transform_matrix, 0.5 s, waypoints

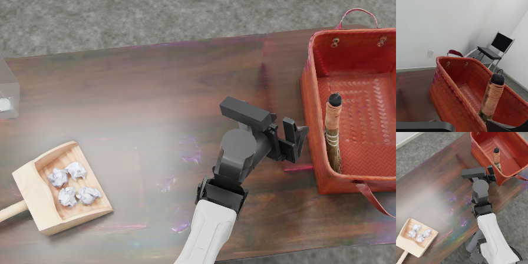R 216 -314 191, 42 -90 -14, -80 -44 41, 74. Camera -55 8 1050, 36 -16 -92, -41 -91 0
matrix: 0.427 -0.798 0.425 0.216 0.066 -0.441 -0.895 -0.314 0.902 0.410 -0.136 0.191; gripper: 0.074

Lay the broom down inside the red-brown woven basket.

matrix: 0.279 -0.920 0.274 0.174 0.075 -0.263 -0.962 -0.329 0.957 0.289 -0.004 0.210
